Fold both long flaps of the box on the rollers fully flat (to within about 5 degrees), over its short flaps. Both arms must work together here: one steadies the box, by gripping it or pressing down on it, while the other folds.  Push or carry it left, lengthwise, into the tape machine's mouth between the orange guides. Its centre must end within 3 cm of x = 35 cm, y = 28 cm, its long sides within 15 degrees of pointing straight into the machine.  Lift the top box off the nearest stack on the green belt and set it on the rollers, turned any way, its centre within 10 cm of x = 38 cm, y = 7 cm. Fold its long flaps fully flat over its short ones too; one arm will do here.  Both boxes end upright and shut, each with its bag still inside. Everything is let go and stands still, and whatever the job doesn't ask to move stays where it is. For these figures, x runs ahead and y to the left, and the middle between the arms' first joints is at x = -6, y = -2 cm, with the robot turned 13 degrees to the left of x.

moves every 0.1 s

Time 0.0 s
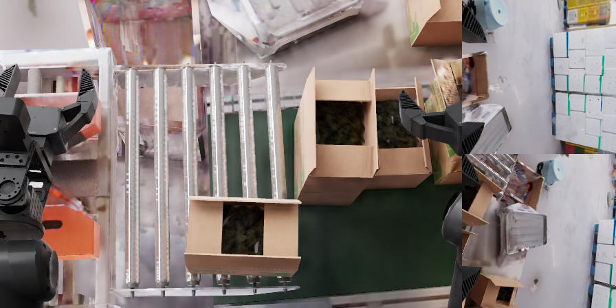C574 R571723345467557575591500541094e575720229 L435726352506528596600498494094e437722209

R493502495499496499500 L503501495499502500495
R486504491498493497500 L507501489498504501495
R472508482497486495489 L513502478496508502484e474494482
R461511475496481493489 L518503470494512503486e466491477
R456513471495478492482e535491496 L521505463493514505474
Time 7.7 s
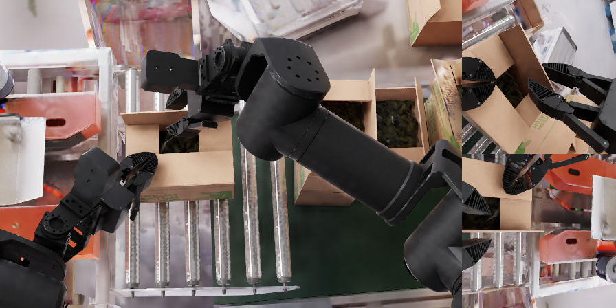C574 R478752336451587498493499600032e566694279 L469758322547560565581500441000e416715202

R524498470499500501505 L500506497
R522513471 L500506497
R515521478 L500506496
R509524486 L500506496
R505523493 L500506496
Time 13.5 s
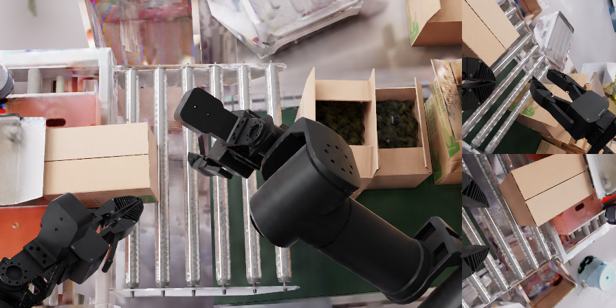C574 R488751328453584528542493590049e571711259 L466741300555562557572499431000e405705188

R551487507503525505494
R554495507503525505500
R556504503501526505494
R557505504502526505495
R560505507503526504494
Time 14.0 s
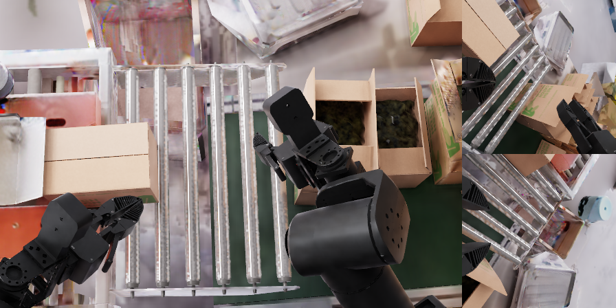C574 R520747332468577556582493557041e566720234 L466741300555562557572500431000e405705188

R560505508502526505500
R560505508502526505494
R562504508503526504500
R563502508503526504495
R561502508503525504500
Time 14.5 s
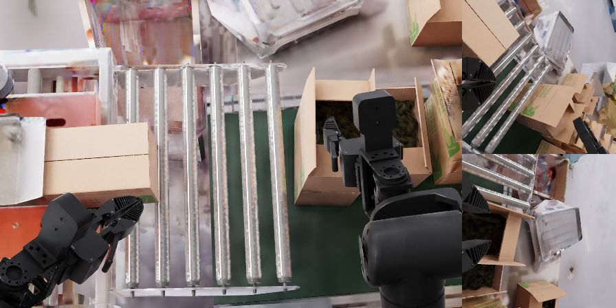C574 R548748336490571570599499515035e564722222 L466741300555562557572499431000e405705188

R549502506502519502500
R536503503501514501500
R516503501500507501500
R507503499
R500502499
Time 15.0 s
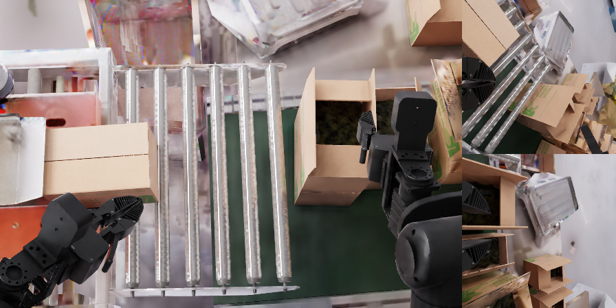C574 R560749337501569572600500499033e566722220 L466741300555562557572499431000e405705188

hold
hold
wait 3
R501509502497500500500
R501518505494499500500
R500533510489499500500
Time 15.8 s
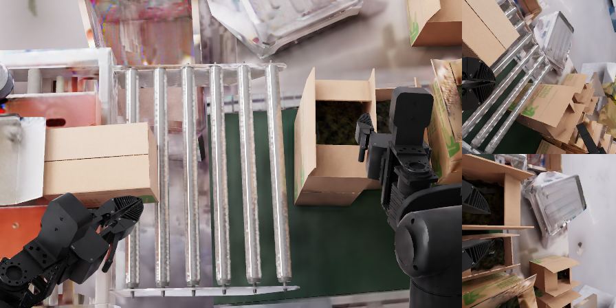C574 R560753338500573569600500499033e566722222 L466741300555562557572499431000e405705188

R501544513484500499500
R501543512484500499500e506494540
R500537510487500500500e510493534
R505527506491501499500
R501517504494500500500
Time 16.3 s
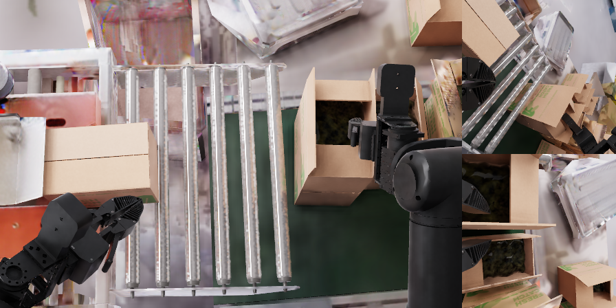C574 R561773342500588548600500499033e568719239 L466741300555562557572500431000e405705188

R501508502497500500466
R503502501499500500466
R502500500500500500476e511499501
R501500501500500500494e511499500
hold
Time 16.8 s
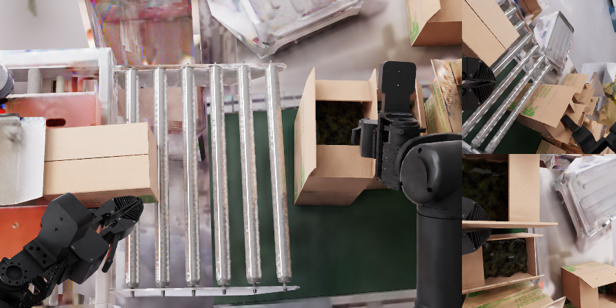C574 R561775343500589546600501499002e571718241 L466741300555562557572499431000e405705188

hold
hold
R500489501
R500479501
R498463503
R497451507503500501498
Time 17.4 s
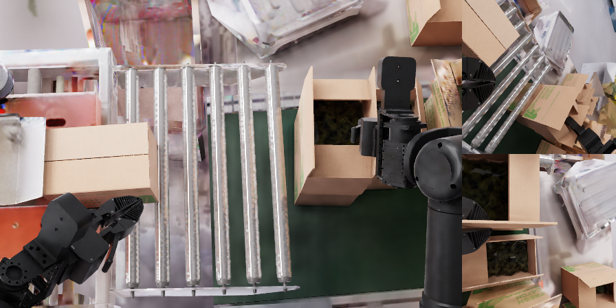C574 R560769341500589545600500499002e572718243 L466741300555562557572499431000e405705188

R491461504502496500498e527490515
R481473502502492500498e520492513
R462488499502486500498
R450495494501483500498
R444494494501482501498
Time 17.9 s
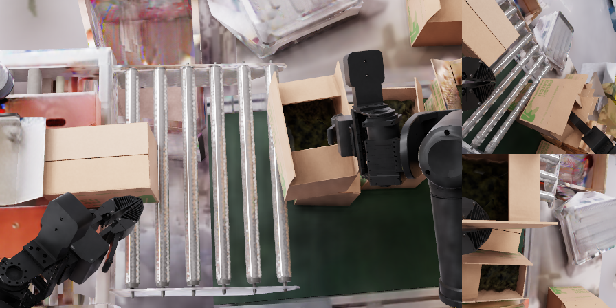C574 R544760339491589545598500520002e580714249 L466741300555562557572500431000e405705188

R444494495502482501498e505491517
R444495495502482500498e506489520 L503503508
R446496493501482500498 L506505516
R451499494500484501498 L513511531
R459502497501486501498 L518515544
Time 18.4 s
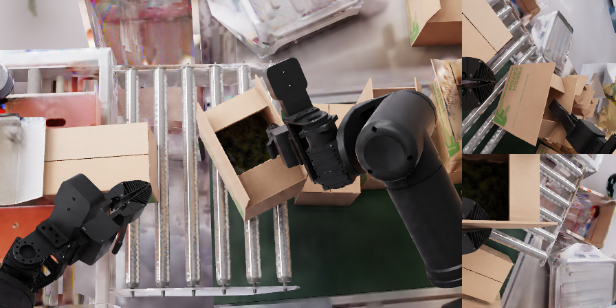C574 R520760336478589540588501547002e580710257 L469743306555562557572500431000e406708195

R477507500502492500498e509489515 L520515548
R489509501e512491509 L520514548500501500500
R498508502 L515511536
R497503502 L511507524
R497500501 L505505511
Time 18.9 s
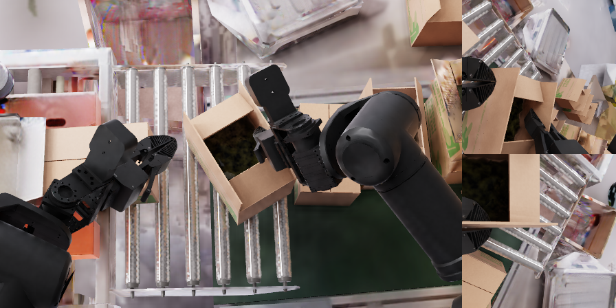C574 R514765336476588540585500552002e583707260 L478750326555562556572500430000e414713215

R497499500e504496504 L503502503
R497499500e504496504
R498499500
R498499500
R498499500
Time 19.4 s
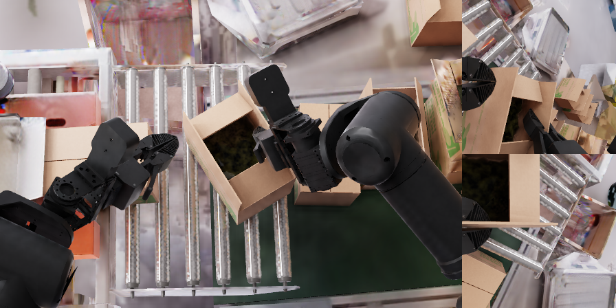C574 R514765336476588540585500552002e584706261 L478750327555562556572500430000e414713215

R498499500
R498499500
R498499500
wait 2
L509501505
L518502510
L528503515
Re506494505 L531504518
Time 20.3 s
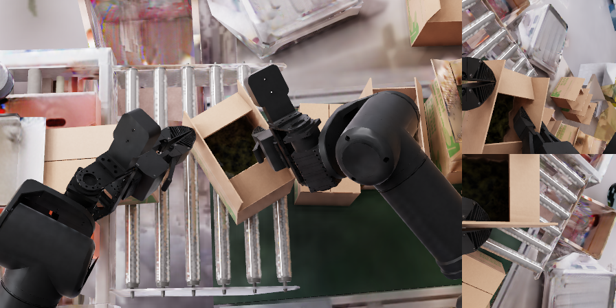C574 R514765336476588540585500553002e584706261 L484751330555562557572500431000e419715220

Re508493506 L526505514
R504499502 L517505510
R504499503 L510509507
R502499501 L507511505
L504513502
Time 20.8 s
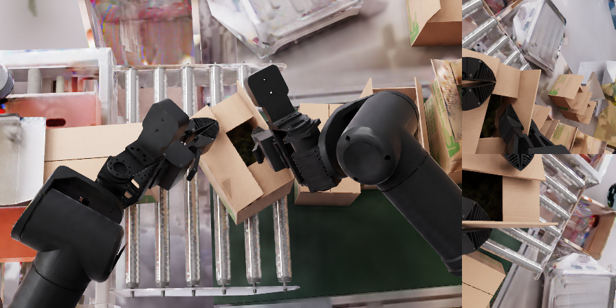C574 R514765336475588540585500553002e586705263 L494755335555561556572499430000e425716225

Re507493506 L502512502
Re507493506 L502510501
L501509500
R500499500499501500514 L501505500
R499497500499501500513 L500504499
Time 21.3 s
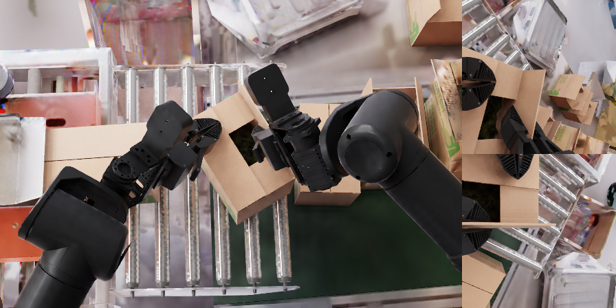C574 R514763336475588540585500552007e587703264 L494758336555561557572500430000e426716225

R499489498500500501519 L500503498
R502484496500500500513e507494503 L499503498
R501479492500500499521 L499503498
R500476489501500499516 L499503498
R492485477501499501511 L500503499e495498501
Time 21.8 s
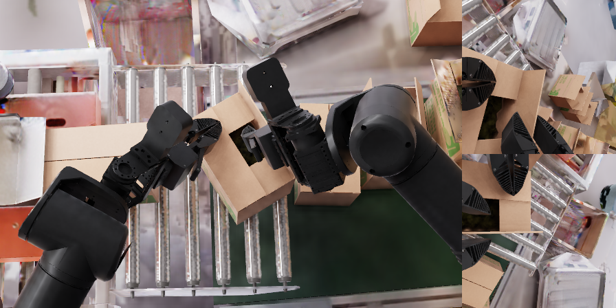C574 R512753334475587542585500552031e588702265 L495758336555561557572500430000e426716225

R489497467 L500503499e495498502
R489511465499500500500 L499503499
R490517471e505508486 L499503498
R495522481e505504491 L499503498
R499522489 L499503498
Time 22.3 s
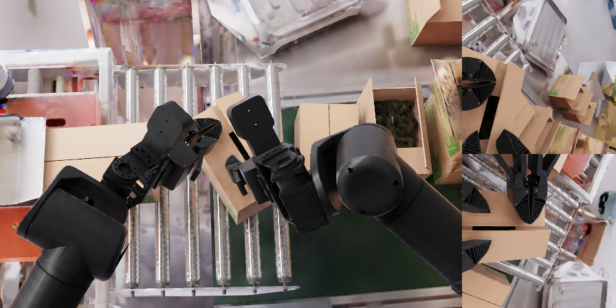C574 R506755323473586543585501552035e589707258 L495758336555561557572500430000e425716226

R502519494 L499502499
R502517494 L499502499
R502511495 L499502499
R503508494 L499502499
R503506495 L499502499
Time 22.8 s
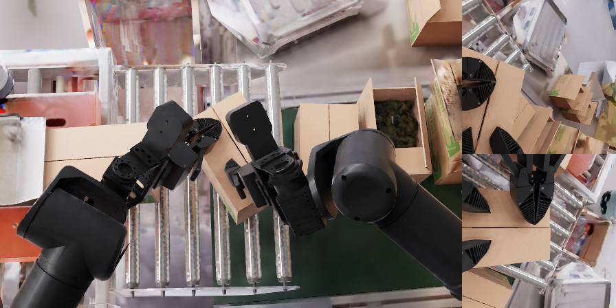C574 R506759323473586543586501552035e589707257 L495758336555561557572500430000e425716226

R503506495 L499502499
R503505496 L499502499
R503505496 L499502499
R502504497 L499502499
R501504498 L499502499
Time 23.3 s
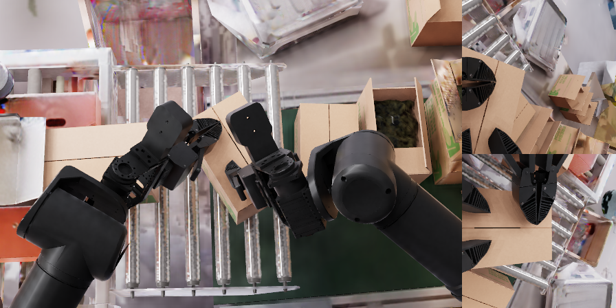C574 R506760322473586543586501552035e589707257 L495758336555561557572500430000e425716226

R501503498 L499502499
R501503498 L499502499
R501503498 L499502499
R501503498 L499502499
R501503498 L499502499
R501503498 L499502499
R501503498 L499502499
R501503498 L500502499
R501503498 L500502499
R501498498 L499497499500501500514
R501493498 L499492499500501500506
R503482499501499500509 L499481498500500500508
R504472502502500501509 L499471498
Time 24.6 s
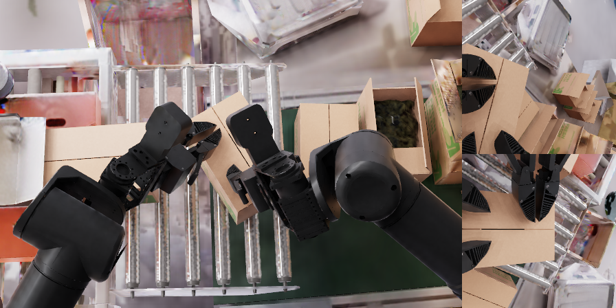C574 R507758320474587541585500553037e589707257 L494758334555563554571498430005e424715226

R512470503501500501521 L494464496503500499527
R518473501501500500517 L489465491503500499525
R528476501502501500530 L485470482503500499540
R532478497501500501523 L482472477503500499537
R533482498501501500528 L482476477502500499540
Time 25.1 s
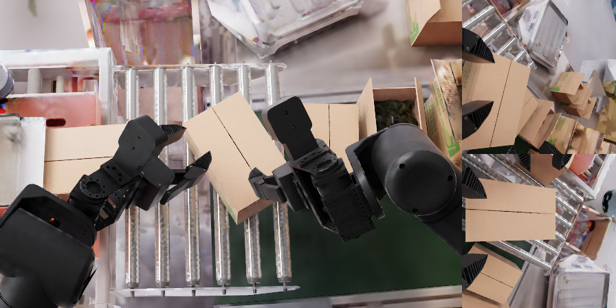C574 R520745318474587542585500553073e600702256 L486745324555563555571499430056e417714219

R528483498501501500519 L484477481502500499535
R520488498501500501517e524484497 L489481487503500500532
R514491500501500501510e519486499 L493484493503499500521
R506494501501500500506 L498488498502500499511
R500496501 L499490503
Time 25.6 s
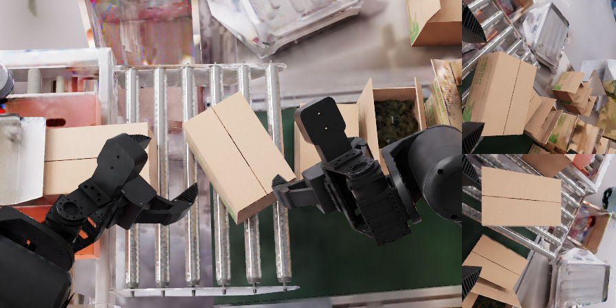C574 R528742317474587542585500552093e609696254 L482742317555563555571499430094e413713213

R499496502 L500491504
R499497502 L500491505
R499497502 L501491505
R499497502 L501491504
R499497502 L501493503
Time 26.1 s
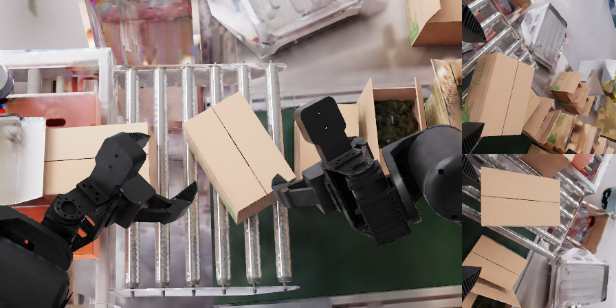C574 R528741317474587542585500552094e609696254 L482740318555562555571499430095e412713213

R500498501 L500496502
L500498501
hold
hold
hold
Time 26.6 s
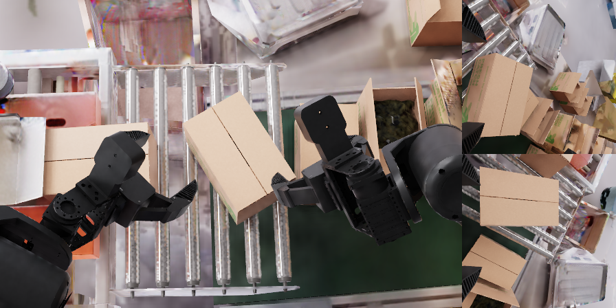C574 R527741317473586543585500552094e609696254 L482739318556562556571500430095e412712213

hold
hold
hold
hold
hold
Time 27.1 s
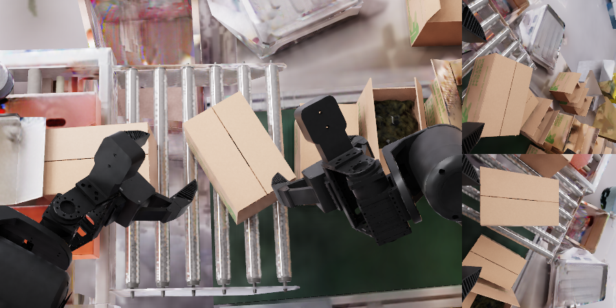C574 R528741317474587543585500552094e609696254 L482739318556562556571500430095e412712213

hold
hold
hold
hold
hold
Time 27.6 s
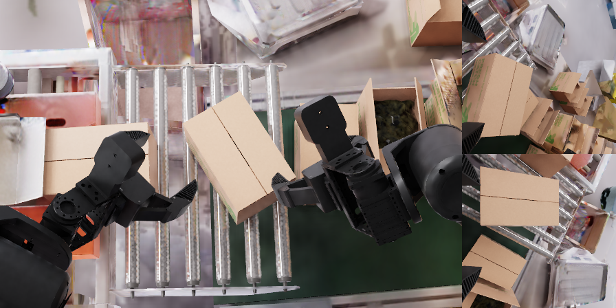C574 R528741317474587543585500552094e609696254 L482739318556562556571500430095e412712213

done
